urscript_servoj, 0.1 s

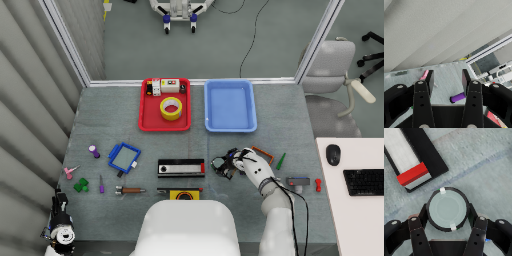R joints -56 -16 78 -35 39 -37 24, 508 -148 39, 25 44 -86, 87 -50 0, 63. L joints 29 34 11 -105 9 16 19, 324 500 165, 87 43 -25, 45 -46 77, 43. Camera -14 -23 1292, 49 0 -87, 1 -100 0
servoj([-0.9748, -0.2738, 1.3541, -0.6125, 0.6884, -0.6411, 0.4154]) # right
rq_move(73) # right
servoj([0.5027, 0.5963, 0.1866, -1.8298, 0.1628, 0.2759, 0.3301]) # left
rq_move(131) # left

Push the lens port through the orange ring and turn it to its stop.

servoj([-0.9776, -0.2879, 1.3534, -0.6420, 0.6766, -0.6301, 0.4364]) # right
rq_move(191) # right
rq_move(132) # left
